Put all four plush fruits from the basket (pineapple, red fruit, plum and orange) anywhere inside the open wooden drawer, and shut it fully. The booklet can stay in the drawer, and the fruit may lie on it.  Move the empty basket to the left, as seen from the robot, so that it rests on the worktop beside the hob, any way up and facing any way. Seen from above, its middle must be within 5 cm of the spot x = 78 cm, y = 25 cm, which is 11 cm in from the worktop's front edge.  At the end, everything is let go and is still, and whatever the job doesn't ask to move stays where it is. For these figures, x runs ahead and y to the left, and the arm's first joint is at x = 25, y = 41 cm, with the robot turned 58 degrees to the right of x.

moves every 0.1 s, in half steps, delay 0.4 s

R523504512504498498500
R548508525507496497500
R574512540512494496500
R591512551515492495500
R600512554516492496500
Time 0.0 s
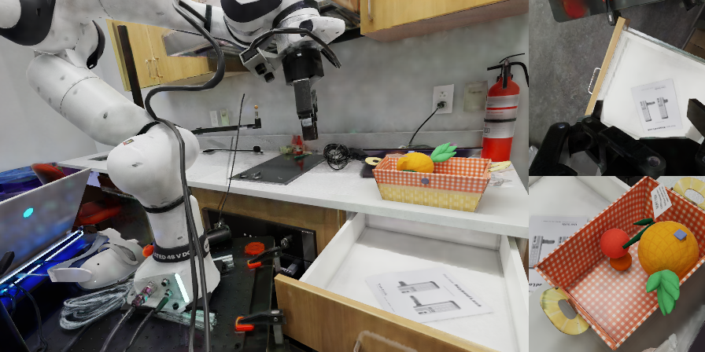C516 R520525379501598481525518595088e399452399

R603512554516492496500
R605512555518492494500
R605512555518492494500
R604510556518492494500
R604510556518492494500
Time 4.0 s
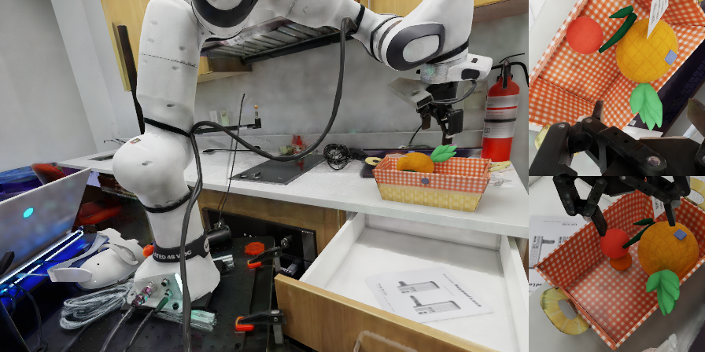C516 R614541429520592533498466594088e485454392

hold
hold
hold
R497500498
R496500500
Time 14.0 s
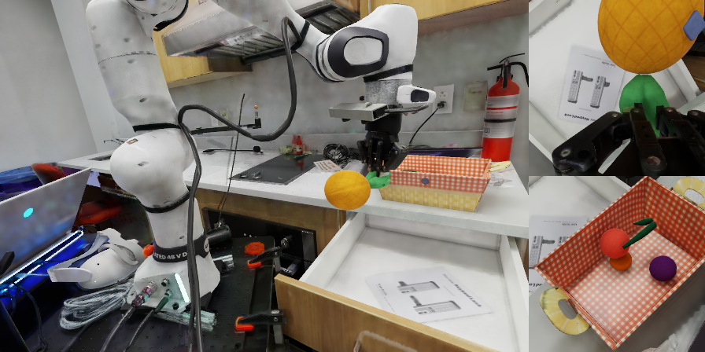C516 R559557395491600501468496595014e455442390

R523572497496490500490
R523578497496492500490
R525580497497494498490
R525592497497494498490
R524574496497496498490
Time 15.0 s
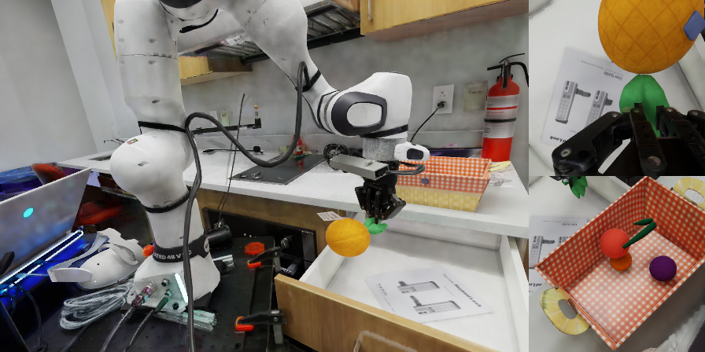C516 R557586394490599497462498593014e471447389

R525562497
R527554498
R527548498
R529542499
R529536499
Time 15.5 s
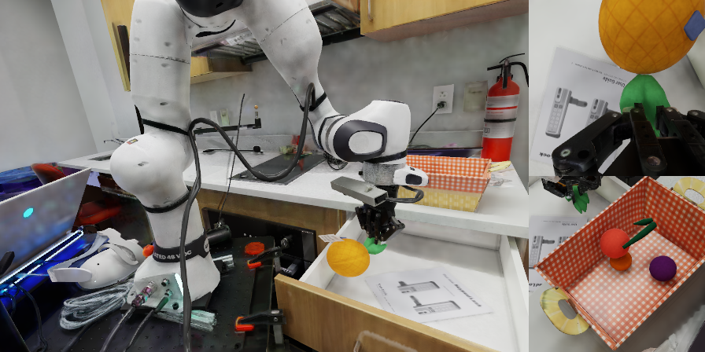C516 R557598394490599497462499593014e480451389

R532526498
R532524498
R532524498
R531526500
R531524500
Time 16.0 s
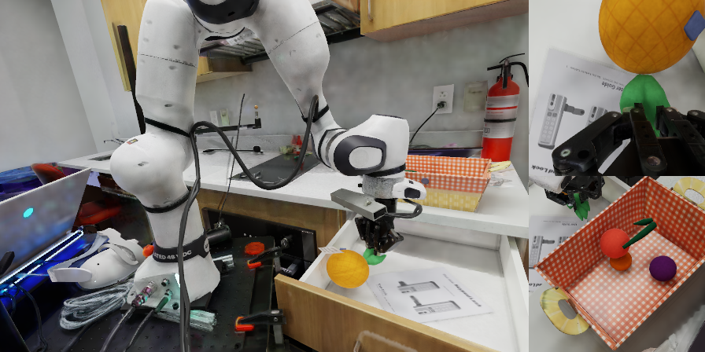C516 R556606393490599497462499593014e485454388

R531522500
R531520500
R531516500498496499540
R529512502498496499540
R529510502498496499540
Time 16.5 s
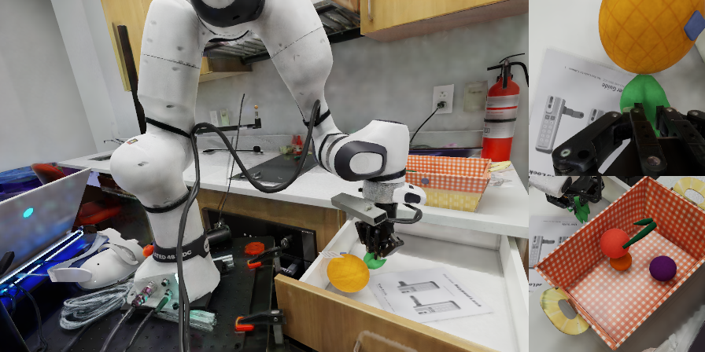C516 R557609393490599497462499593014e487455388

R529510502497496498539
R529510502498496499530
R525510501498496499521
R517508503500498500512
R508506502
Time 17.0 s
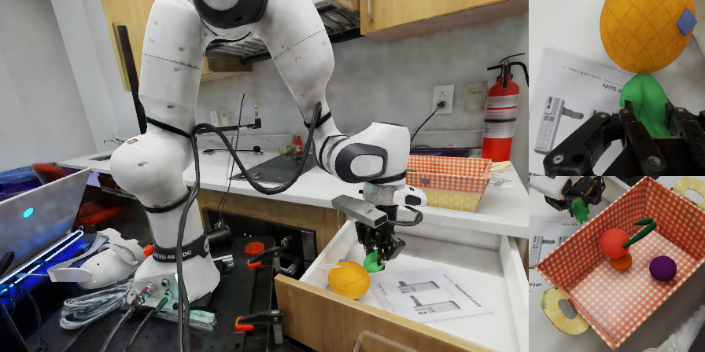C516 R557610393490599497462499593037e488456388

R502502504
R498498503
R496496502
R496494500
R495494497
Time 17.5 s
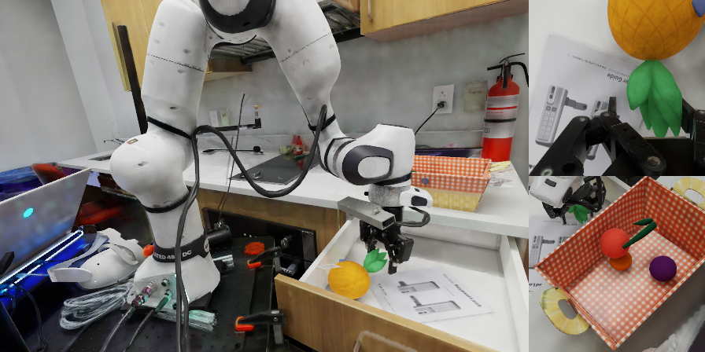C516 R561611393490599496461500592063e491458388

R495494497
R495494497
R495494497
R496494500
R496494500
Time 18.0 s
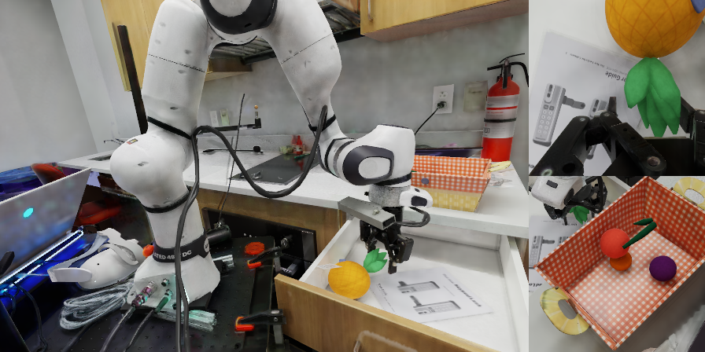C516 R561612394490599496461500592063e491458388

R496496500
R494496499
R494498499
R494498499
R496500500
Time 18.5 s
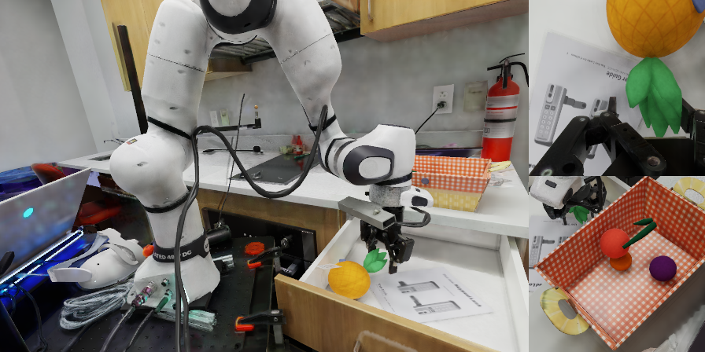C516 R561611393491599496461500592063e491458387

hold
hold
hold
hold
hold
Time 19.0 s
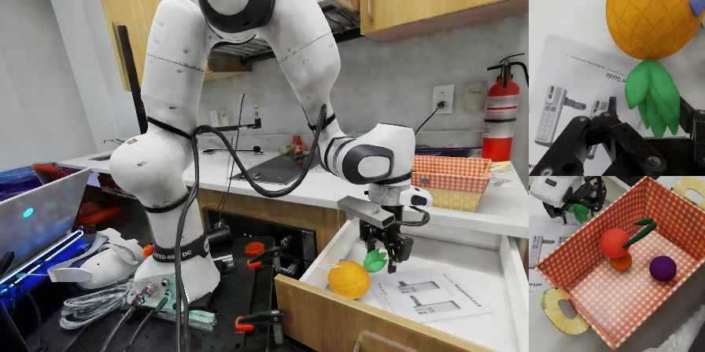C516 R560611393490599496461500592063e490457387

R500472500
R500446500
R500402500
R500368500
R498346503501494498514
R496336507505488496514
R497336512508482495512
R501342514509476496500
R516350524509474496500
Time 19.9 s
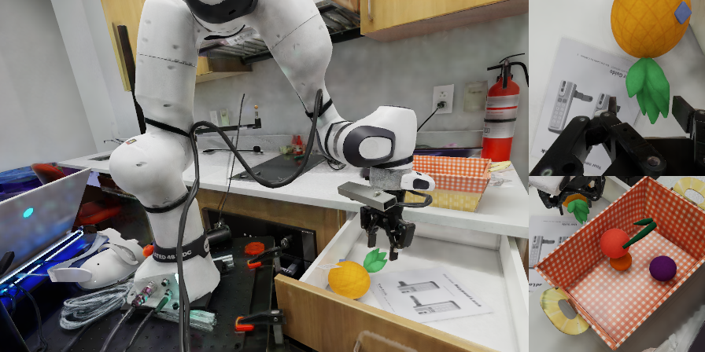C516 R561599392490599494461501592063e482453388

R533356534510472495500
R564374553510472495500
R588390567512472496500
R598426574511474497500
R604456575513476498500
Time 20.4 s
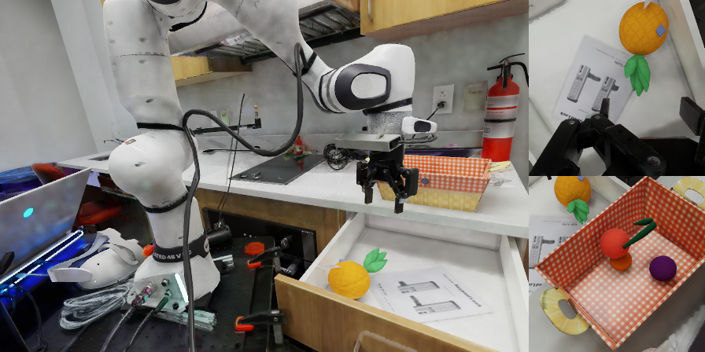C516 R561572392492599493452502588076e464444390

R607480574512478500500
R586500559512484503500
R588510559510484503500
R592514561511482502500
R597514564509482501500
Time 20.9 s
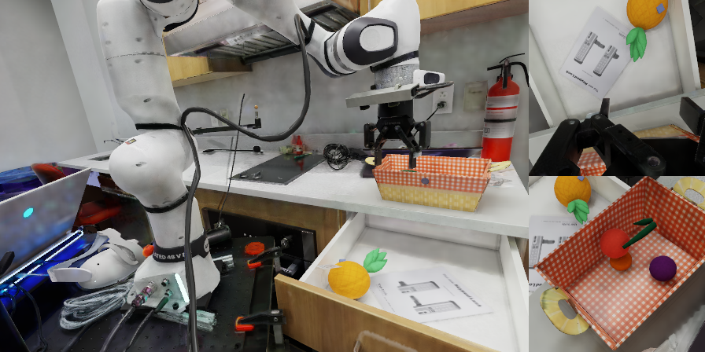C516 R573549401499600494438504579076e462443391

R585514556509484501500
R579516551506486501500
R572516544506486501500
R568516539504486500500
R561516535504488500500
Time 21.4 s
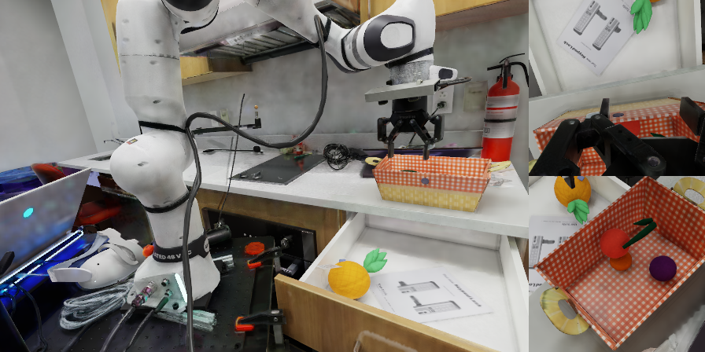C516 R585548410500600497432502573076e472447392

R554516531503488502500
R546516528503490502500
R544514527502490501500
R541514525502492501500
R540514527502492501500
